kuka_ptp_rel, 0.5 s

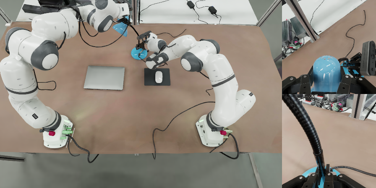R joints 36 54 -1 -94 -5 197 7, 675 -26 58, 60 45 -66, 56 -83 -5, 12. L joints -42 22 7 -99 9 158 -3, 655 61 317, 54 -30 -78, -62 -77 -13, 53. Camera -296 -20 1136, 43 -2 -90, -1 -100 2

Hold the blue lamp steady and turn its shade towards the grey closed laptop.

R: PTP_REL {A1 -0.02, A2 0.01, A3 0.00, A4 0.00, A5 -0.06, A6 0.04, A7 0.09}
R: GRIP(0.4)
L: PTP_REL {A1 -12.75, A2 3.37, A3 11.87, A4 5.82, A5 11.49, A6 -9.94, A7 -29.35}
L: GRIP(12.9)
